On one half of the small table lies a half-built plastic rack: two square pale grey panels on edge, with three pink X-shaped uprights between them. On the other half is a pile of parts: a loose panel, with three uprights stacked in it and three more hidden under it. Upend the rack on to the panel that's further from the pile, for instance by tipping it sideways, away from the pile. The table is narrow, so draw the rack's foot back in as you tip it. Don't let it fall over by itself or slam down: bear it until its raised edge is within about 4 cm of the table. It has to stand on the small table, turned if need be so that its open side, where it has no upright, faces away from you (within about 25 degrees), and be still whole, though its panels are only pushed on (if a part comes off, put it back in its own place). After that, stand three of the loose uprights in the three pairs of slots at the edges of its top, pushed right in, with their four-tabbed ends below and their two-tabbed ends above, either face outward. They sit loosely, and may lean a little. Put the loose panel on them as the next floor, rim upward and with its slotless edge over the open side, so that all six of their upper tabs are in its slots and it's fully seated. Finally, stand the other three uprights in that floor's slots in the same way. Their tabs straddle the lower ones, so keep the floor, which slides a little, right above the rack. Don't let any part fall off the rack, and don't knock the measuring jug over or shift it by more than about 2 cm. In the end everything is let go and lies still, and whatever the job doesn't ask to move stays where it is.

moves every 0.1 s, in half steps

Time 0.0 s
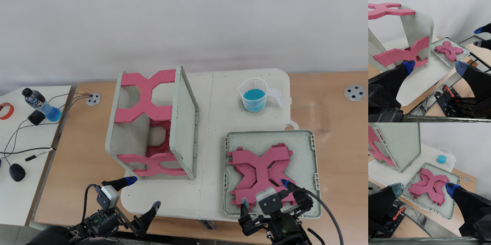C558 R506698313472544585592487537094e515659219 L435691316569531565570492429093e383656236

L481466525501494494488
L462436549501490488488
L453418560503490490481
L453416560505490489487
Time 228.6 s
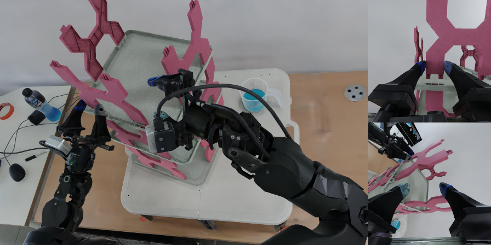C558 R459622338420515559513409540066e538642283 L415641355535451579591499459041e383669263

hold
hold
hold
L498502498
L498504496
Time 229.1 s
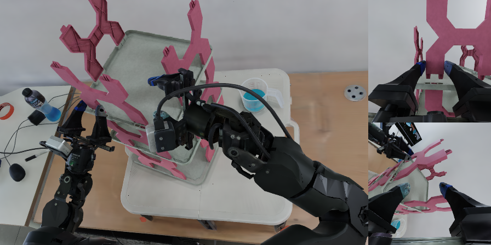C558 R459622339421515559513409540066e538642283 L415641354536451579591499459041e383669262

L498506496
L498506498
L498506500
L498506502
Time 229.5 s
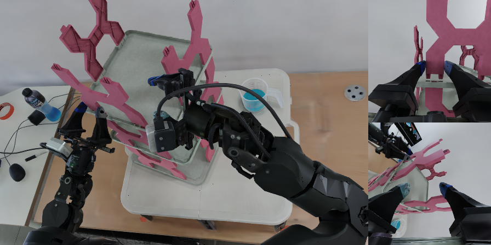C558 R459622339421515559513409540066e538642283 L415642354536451579591500459041e383669262

L498504500
hold
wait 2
L500500500
L500502500
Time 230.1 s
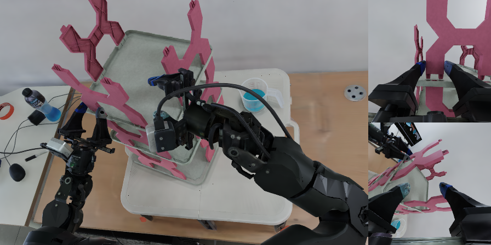C558 R459622339421515559513409540066e538642283 L415642354536451579591500459041e383669262

L500504500
L500508502
L500510502
L500510500
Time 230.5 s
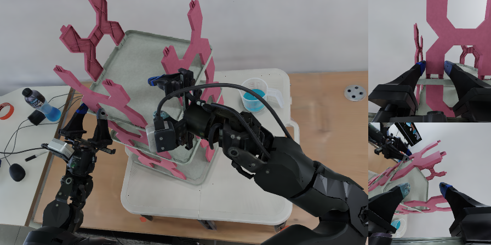C558 R459622339421515559513409540066e538642283 L415644354536451579591501459041e383669262

L500508500
L502508500
L500506500
hold
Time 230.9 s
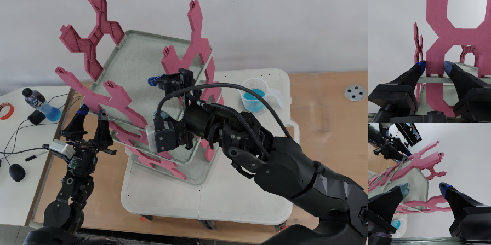C558 R459622339421515559513409540066e538642283 L415645354537451579591501458041e383669262

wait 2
L500504500
L500508500
L502512502
L500512502
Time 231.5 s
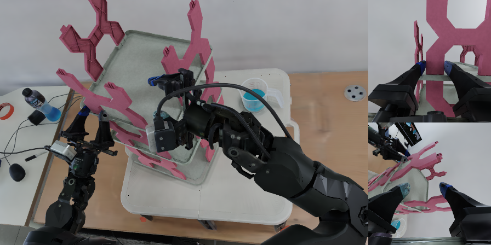C558 R459622339421515559513409540066e538642283 L415646354536451579591500459041e383669261

L500506500500500498528
L500502502500500500528
L502502502498500500523
L502502502498500500505
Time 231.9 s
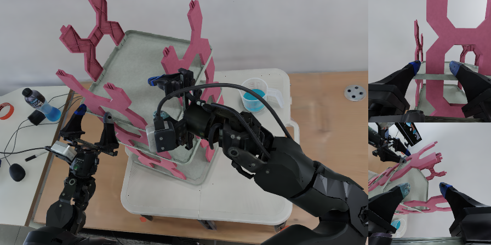C558 R459622339421515559513409540066e538642283 L415647354536451579591500459067e384669261

hold
hold
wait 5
L494506487
L489516473
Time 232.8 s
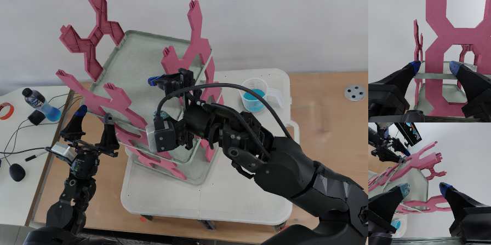C558 R459622339421515559513409540066e538642283 L415647353536451579591499458067e383669260

L482524468
L484522470
L485518474
L487514477
